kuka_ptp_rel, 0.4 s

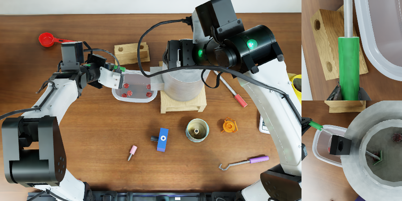R joints 26 99 113 -73 -9 22, 360 -44 324, 39 37 -85, 19 -93 -32, 95. L joints 1 102 62 -12 27 106, 442 184 117, 56 -44 -70, -71 19 -68, 14. Camera 30 33 898, 35 1 -94, 1 -100 -1

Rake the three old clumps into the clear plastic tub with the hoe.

L: PTP_REL {A1 1.41, A2 -0.23, A3 -0.25, A4 -0.02, A5 0.03, A6 0.16}
L: GRIP(0.0)
